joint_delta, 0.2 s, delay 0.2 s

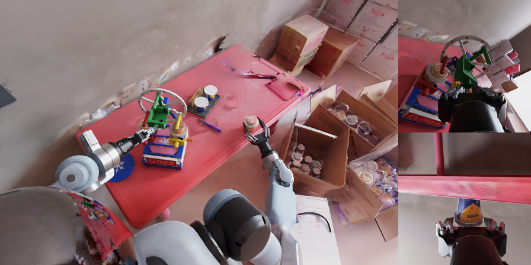R joints -84 74 80 74 -139 -28 46, 319 -665 66, 95 -25 20, 25 97 0, 79. L joints -6 -63 41 -115 -127 14 -39, 422 -228 253, 31 -86 -41, -49 -51 71, 16. Camera -22 -100 883, 44 -33 -83, -59 -81 0

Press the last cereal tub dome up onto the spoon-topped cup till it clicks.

R512505507486491498510460 L500500500500500500500484
